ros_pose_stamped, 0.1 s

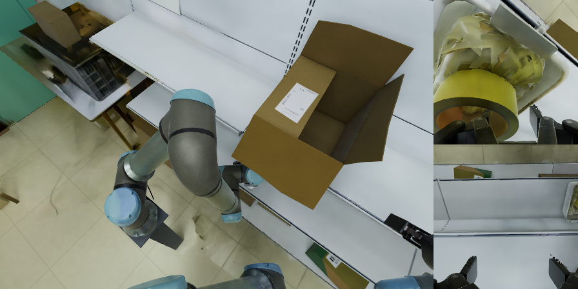R 376 -366 635, 48 0 -88, 1 100 1, 87. L 525 123 124, 44 35 -83, -61 79 1, 50. Camera 51 -58 1172, 39 30 -87, 61 -79 0
right_pose: {position: {x: 0.3757, y: -0.3662, z: 0.6354}, orientation: {x: 0.008, y: 0.968, z: 0.004, w: 0.250}}
right_gripper: {position: 0.0873}
left_pose: {position: {x: 0.5252, y: 0.1234, z: 0.1237}, orientation: {x: -0.307, y: 0.905, z: 0.097, w: 0.278}}
left_gripper: {position: 0.0503}

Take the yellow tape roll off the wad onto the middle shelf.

left_pose: {position: {x: 0.5253, y: 0.1235, z: 0.1233}, orientation: {x: -0.307, y: 0.905, z: 0.098, w: 0.278}}
left_gripper: {position: 0.0098}
